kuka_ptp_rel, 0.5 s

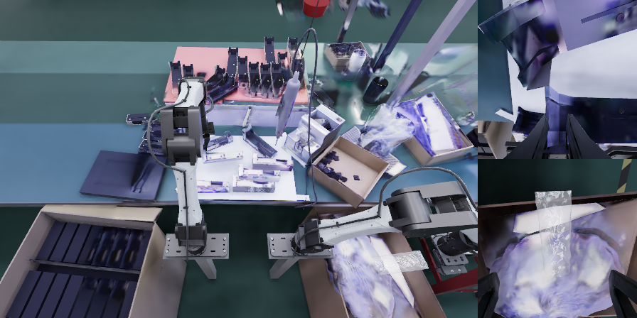R joints -94 125 89 -48 -1 -8, -24 -604 9, 1 -12 -99, -100 -8 0, 98. L joints 0 123 103 -88 3 -8, 342 166 89, -30 -5 -95, 16 -99 0, 17. Camera -197 44 843, 54 -2 -84, -1 -100 1

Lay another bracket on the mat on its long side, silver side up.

R: GRIP(97.9)
L: PTP_REL {A1 0.23, A2 2.26, A3 -0.81, A4 1.71, A5 0.27, A6 -0.13}
L: GRIP(3.1)
